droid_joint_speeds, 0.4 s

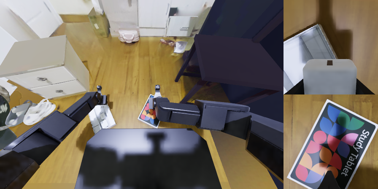R joints -35 20 85 -101 -63 -80 38, 471 -67 208, 43 1 -90, 0 -100 -1, 0. L joints 18 -32 -37 67 47 18 -54, 525 331 106, 21 1 -98, 6 -100 0, 49. Torso joints 330. Base. Camera 217 26 761, 50 0 -86, 0 -100 0

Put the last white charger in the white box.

[0.00, 0.00, 0.00, 0.00, 0.00, 0.00, 0.00, 1.00, -0.03, 0.00, 0.25, -0.07, 0.11, 0.40, 0.01, 0.62, 0.000, 0.000, 0.000, 0.000]
